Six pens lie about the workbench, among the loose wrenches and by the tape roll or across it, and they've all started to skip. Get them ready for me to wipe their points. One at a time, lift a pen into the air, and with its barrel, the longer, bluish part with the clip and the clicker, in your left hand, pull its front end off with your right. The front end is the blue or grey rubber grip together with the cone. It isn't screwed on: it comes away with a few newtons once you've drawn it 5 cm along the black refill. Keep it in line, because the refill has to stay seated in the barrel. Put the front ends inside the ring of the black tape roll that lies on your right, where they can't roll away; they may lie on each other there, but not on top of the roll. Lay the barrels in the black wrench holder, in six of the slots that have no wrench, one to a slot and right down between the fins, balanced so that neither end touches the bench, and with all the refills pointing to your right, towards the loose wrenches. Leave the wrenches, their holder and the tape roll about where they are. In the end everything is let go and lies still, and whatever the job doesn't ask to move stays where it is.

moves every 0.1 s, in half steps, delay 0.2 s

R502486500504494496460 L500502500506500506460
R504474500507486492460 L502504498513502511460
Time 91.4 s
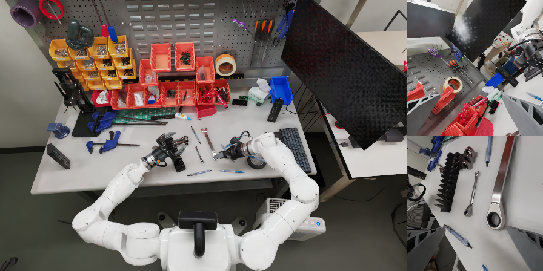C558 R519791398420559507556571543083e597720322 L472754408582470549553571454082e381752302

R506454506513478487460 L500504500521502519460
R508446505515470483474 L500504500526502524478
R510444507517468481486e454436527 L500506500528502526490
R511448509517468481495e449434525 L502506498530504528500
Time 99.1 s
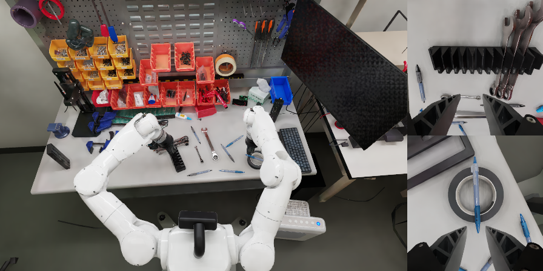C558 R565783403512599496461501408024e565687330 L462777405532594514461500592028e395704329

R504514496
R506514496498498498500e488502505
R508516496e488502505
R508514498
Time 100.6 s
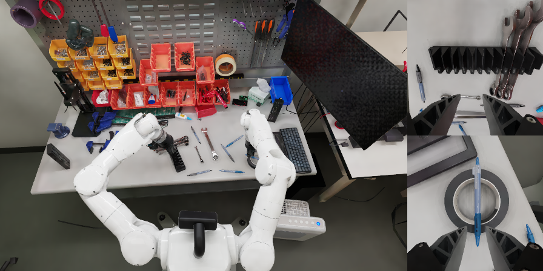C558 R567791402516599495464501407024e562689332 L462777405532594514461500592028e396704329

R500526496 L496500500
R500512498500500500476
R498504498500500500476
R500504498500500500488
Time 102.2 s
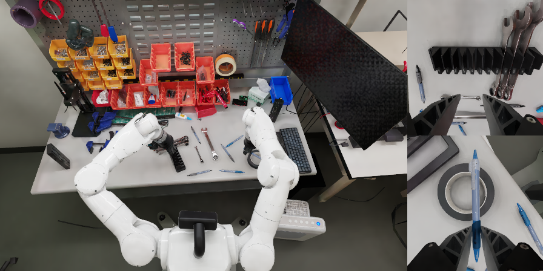C558 R561782403507600499439504421011e563684328 L462777405531594514461500592028e397699328

R453492515509536515490e492486493 Le512480499
R453496513509536515490e482484493 Le512478499
R461494512507536512490 L496502500
R459494513505536514490
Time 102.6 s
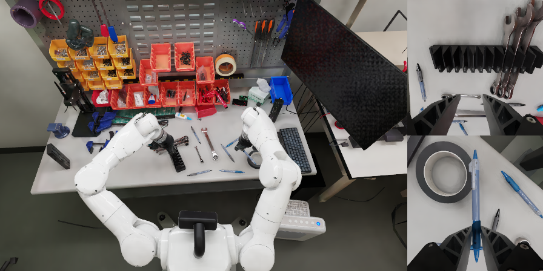C558 R551781406496600505420500440011e563682327 L462777405532594514461500592028e398698328

R453496513505534516490
R453496513505534516490e458480497
R455496511503536516490e442476496 Le512480499
R465494514503536512490 Le514480499
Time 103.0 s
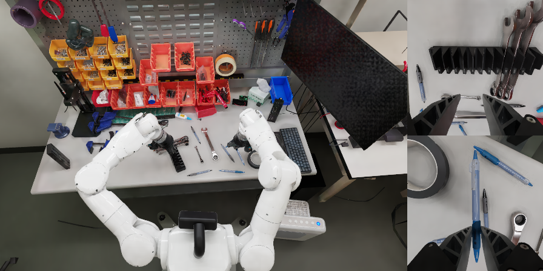C558 R540781409485598510407490464011e560680326 L462777405532594514461500592028e399697328

R461496514503534514490 L496500500
R459496515501534516490
R459496515499534516490
R459498515499534516490e456496501 L512494497500496498500
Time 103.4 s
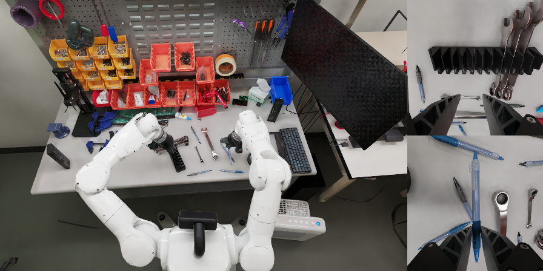C558 R532780411477596515403479489011e551678326 L462777405531594514461500592028e399695328

R457498515499534516490 L520488497502490498500
R459498515497534516490 L538482492504488496500e503480490
R459498515497532518490 L549476489504486494500e505476490
R463498512497532518490e498498498 L553482487504484496500
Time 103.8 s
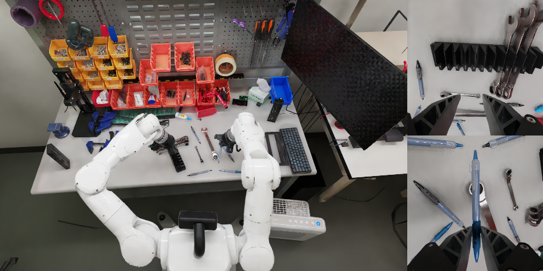C558 R522780414469593520407466514011e545677326 L466775405533593517455500589028e399694327

R467500510495532518490e510498497 L559488486504484496500
R464496508495532524490 L561490486504486494500
R471496510495530522490 L551494489504486494500e520472497
R484498503495518512490 L532498492502492496500e524460493
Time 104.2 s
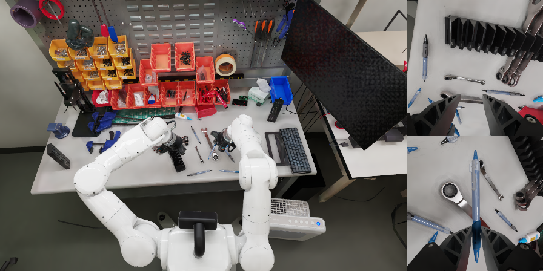C558 R515780417461589526419454537011e544677326 L477772403533591524444499583028e401692326

R486496507497518514490e528500500 L518504497502492500500
R484496507495524518490e536500500 L518508501502488498500
R484496503495520516490 L522506497502492498500
R486496503495516514490 L520504497e524472497
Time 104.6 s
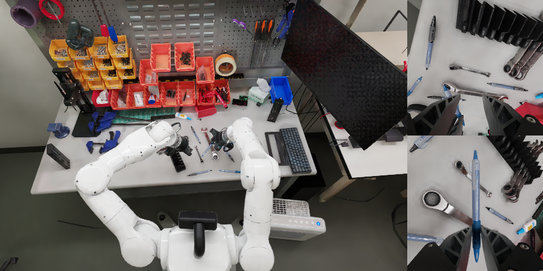C558 R512780418456585529432448551011e546677326 L483772402534590528438500578028e404687326

R488496505495514514490 L518506497500498498500e528468496
R492498504497514512490 L510508499
R492498504497512510490 L504508500
R490498503498508506490e516502501 L510504501
